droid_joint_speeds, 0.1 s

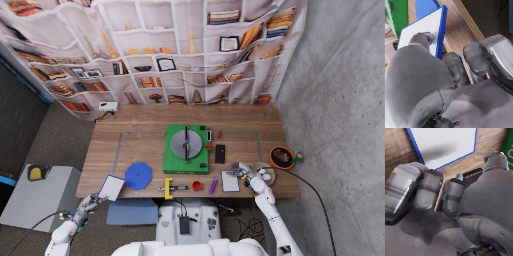R joints -84 -50 11 -122 6 -34 24, 440 -278 54, -2 68 -73, -75 47 46, 48, tips -55 -134 233, -50 -191 233, -19 -137 132, 1 -142 128, 18 -151 119. L joints 128 50 -42 -100 -50 -3 -24, 278 476 103, 24 -88 -41, 50 47 -73, 6, tips -73 156 218, -74 171 219, -42 139 132, -21 145 131, -2 149 119. Camera 58 -13 1304, 49 -2 -87, -1 -100 1

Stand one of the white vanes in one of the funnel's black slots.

[0.00, 0.00, 0.00, 0.00, 0.00, 0.00, 0.00, 0.47, 0.000, 0.000, 0.000, 0.000, 0.000, 0.000, 0.000, 0.000, 0.000, 0.000, 0.000, 0.000, 0.000, 0.000, 0.000, -0.29, -0.04, 0.27, -0.24, 0.94, -0.71, 0.61, 1.00, 0.000, 0.000, 0.000, 0.000, 0.000, 0.000, 0.000, 0.000, 0.000, 0.000, 0.000, 0.000, 0.000, 0.000, 0.000]
